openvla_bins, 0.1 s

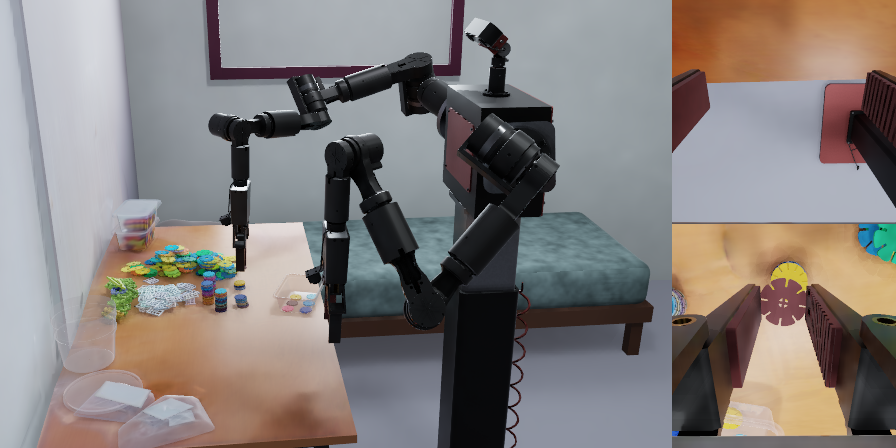R -252 104 1989, -4 94 34, -1 -34 94, 27. L -8 212 1487, -4 93 35, -10 -35 93, 86. Camera 855, 0 -94 -34

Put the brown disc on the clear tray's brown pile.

142 132 119 128 132 128 79 128 128 128 128 128 128 255
